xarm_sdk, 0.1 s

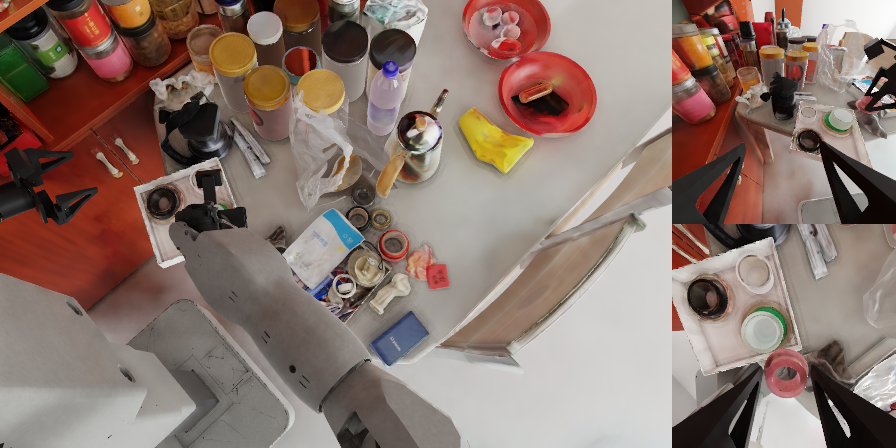R 372 84 99, 19 24 -95, 79 -61 0, 56. L 247 332 153, 92 -12 -37, -13 -99 0, 89. Camera 319 -269 1040, 21 22 -95, 71 -70 0
right.set_servo_cartesian([371.9, 83.8, 98.5, -180.0, -17.7, 52.4])
right.set_gripper_position(530)
left.set_servo_cartesian([247.1, 332.0, 153.5, -179.2, -68.4, -8.2])
left.set_gripper_position(840)

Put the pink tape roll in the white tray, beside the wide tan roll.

right.set_servo_cartesian([352.6, 105.2, 97.5, -180.2, -17.9, 56.9])
right.set_gripper_position(436)
left.set_servo_cartesian([247.1, 332.1, 153.6, -179.2, -68.4, -8.2])
